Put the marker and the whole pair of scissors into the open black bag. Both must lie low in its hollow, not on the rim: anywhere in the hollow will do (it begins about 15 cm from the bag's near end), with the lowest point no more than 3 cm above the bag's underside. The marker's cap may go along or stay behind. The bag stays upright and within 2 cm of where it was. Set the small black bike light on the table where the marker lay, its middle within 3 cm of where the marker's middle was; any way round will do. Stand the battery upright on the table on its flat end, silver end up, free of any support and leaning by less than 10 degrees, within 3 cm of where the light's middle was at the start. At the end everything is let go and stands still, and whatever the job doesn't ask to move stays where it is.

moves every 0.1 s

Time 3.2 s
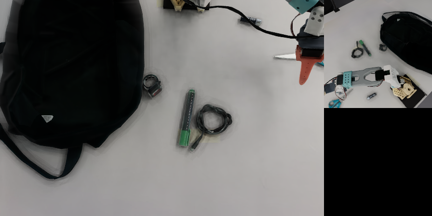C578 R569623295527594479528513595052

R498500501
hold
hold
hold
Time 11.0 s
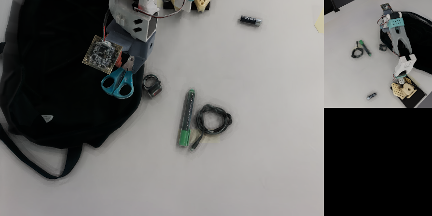C578 R478602287481593469590503456024

R464502505494519502490
R463502506493518503490
R462501504492517504490
R461501503491517505490
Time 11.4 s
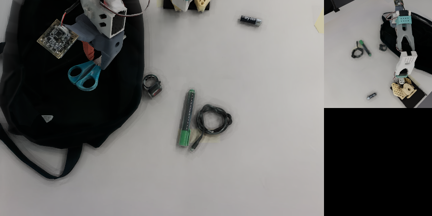C578 R464602290471590467577501436024

R463503504492516504490
R465505505493515504490
R472513505496512501490
R478520505499509499490
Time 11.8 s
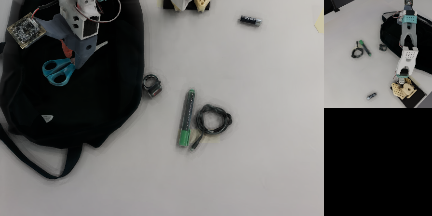C578 R453606293464588468564499423024

R485528505502507496490
R489533507504507494490
R492535507504506493490
R493532506504505493490
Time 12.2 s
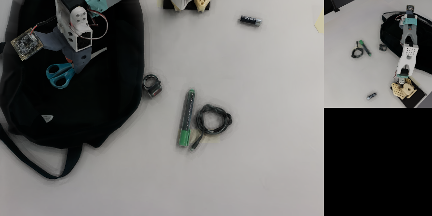C578 R450617295470592476559498419024

R495523504503504495490
R495518503502503497490
R495516502501503498490
R496516502
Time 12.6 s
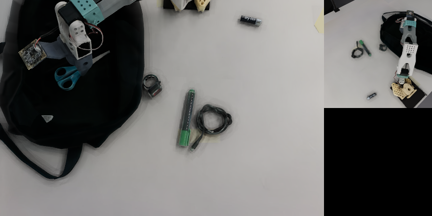C578 R449625296475595481556498417024

R496512501500502500490
R497510501
R498511501500502499490
R497509500
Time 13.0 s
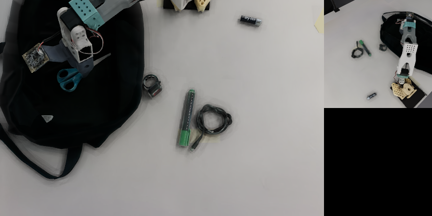C578 R449628297477596482555498417024

R497510501
R496508500
R497508500500501500490
R498506500500501500519
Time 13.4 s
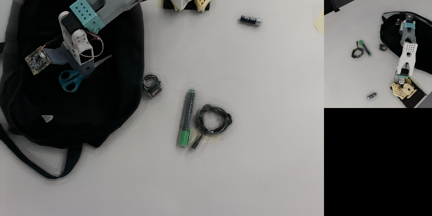C578 R449631297477596483555498417024

R498503500499501501519
R497501500499501501517
R497501500499501501506
R498503501
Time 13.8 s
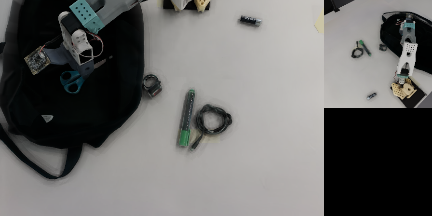C578 R448630297476595482555498417042

R498503501
R499502500
hold
hold
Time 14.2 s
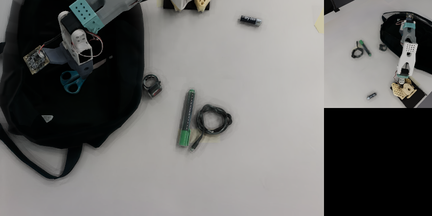C578 R448630296475595481555498416042

hold
hold
hold
R500498499
R500496499
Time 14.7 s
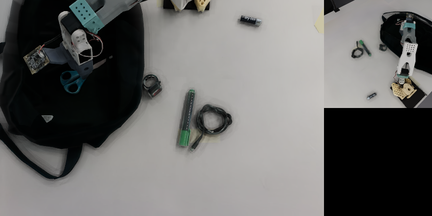C578 R448630296475595481554498416042

R503488497500498501500
R505481495499497501500
R512476492500496500500
R516475490499494500500
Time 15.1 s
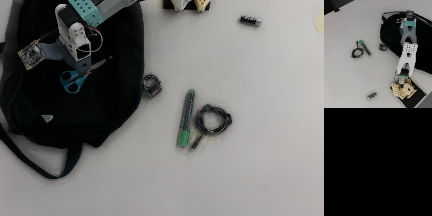C578 R449623295473594479556497417042

R522476484499491501500
R526479483500490500500
R530483484501489499500
R530484485501489499500
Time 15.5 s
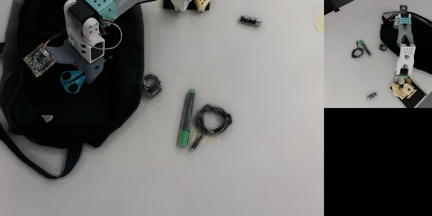C578 R457615288474593473566497425042

R533488487501489498500
R535492488502488498500
R536495490502487498500
R537498491502487498500
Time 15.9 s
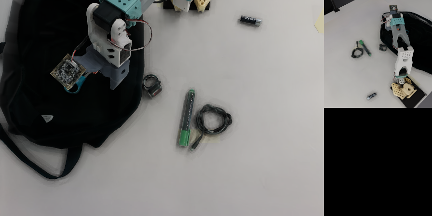C578 R470612284481594472576496436042

R538499491501487499500
R537498490500486500500
R536498490501485500500
R536499490501485499500
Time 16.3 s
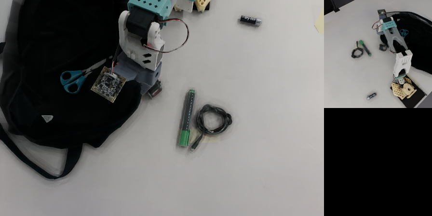C578 R484612280487595470587496450042

R536500491500486499500
R535502493501486499500
R532508496500487500500
R531513498500488500500
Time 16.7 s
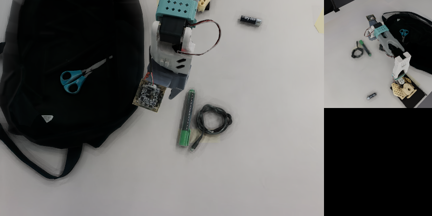C578 R497615278493595470594496466042

R527516502500489500494
R523516503500491500494
R518514504501493500495
R514511502500494500495
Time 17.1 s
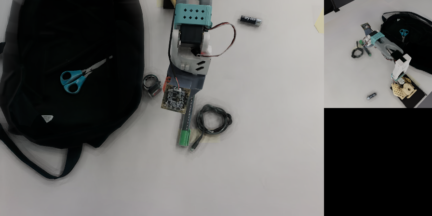C578 R505622279497595470597495476036

R512509502500495500500
R511507502500495500500
R509505501500496500500
R508504500499496500500
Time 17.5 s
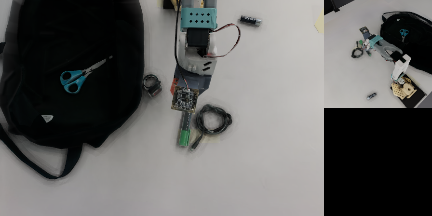C578 R508624280498595469598495480034

R507504501499497500500
R507504501500497500500
R507504501500497500500
R507504501500497500500
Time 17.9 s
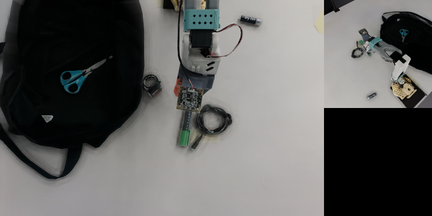C578 R509626280499595469598495482034

R505502501
R504501500
R503500500
R503500500
R503500500
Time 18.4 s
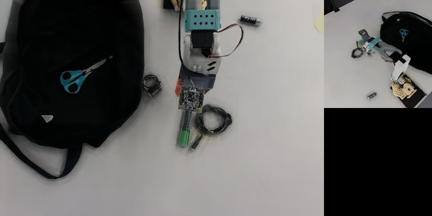C578 R510626280500595469598495483034

R503500500
hold
hold
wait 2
R500502500
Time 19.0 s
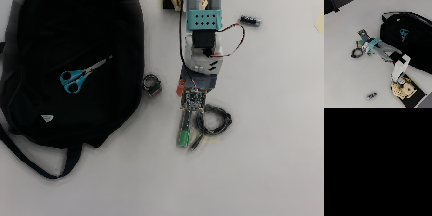C578 R510626280500595469599495484034

R499504500
R499508500
R499512500
R498515501
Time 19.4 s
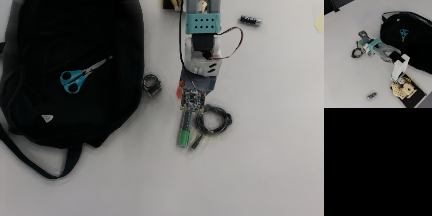C578 R510629280500594467599495484034

R497515501
R497512502501501500493
R497509502501502500493
R497506501501501500493
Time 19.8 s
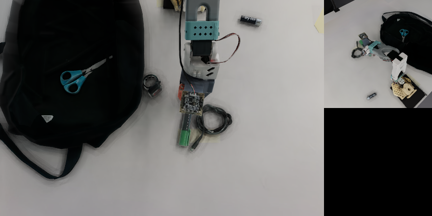C578 R510633280500594467599495484028

R497505501
R498504501501501500474
R498504502502501500475
R499503503502500500485
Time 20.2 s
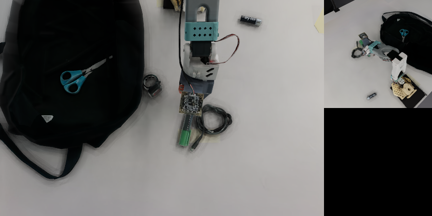C578 R510633279500594466599494484016

R499503502502500500485
R498503502502501500485
R499499502
R499494502
R499485501
R499478502
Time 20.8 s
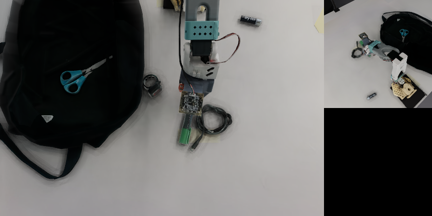C578 R510632281500595470599495484016

R499480501
R499481497
R499488499
R499493499
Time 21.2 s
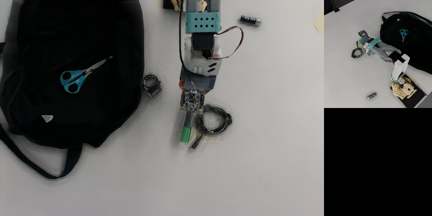C578 R510628281500595470599495484016

R499495499
R499495500
R499495500
R499495500
R499497499
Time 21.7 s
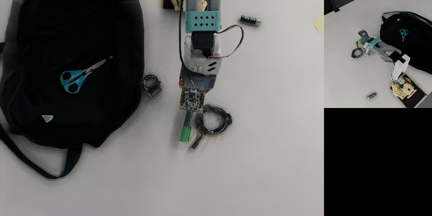C578 R510627281500595470598495483016

R499498499
hold
hold
hold
R497497499500502500490
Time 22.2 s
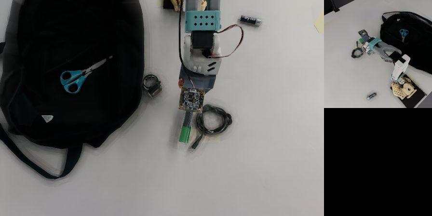C578 R510627280500595470598495483016

R493494498499503500490
R486489496499507500490
R480484494499511499490
R476481492499514499490
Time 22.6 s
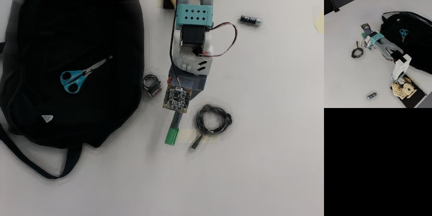C578 R504620278496594467596494472016

R474481493499515499490
R473483494499515499490
R472484494499514499490
R469489497499515499490
